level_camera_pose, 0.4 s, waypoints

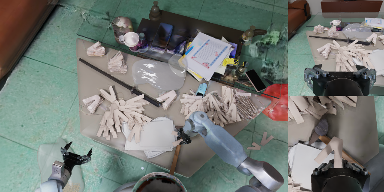R 206 1332 322, -18 98 -9, 40 -1 -91, 23. L -299 1156 266, 22 59 78, 96 3 -28, 103. Camera 1409, 0 91 42, 100 0 0
R552833331482598491540499409023 L425789316522559578596503472103

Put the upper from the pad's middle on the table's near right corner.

R577835317483598487559499420008
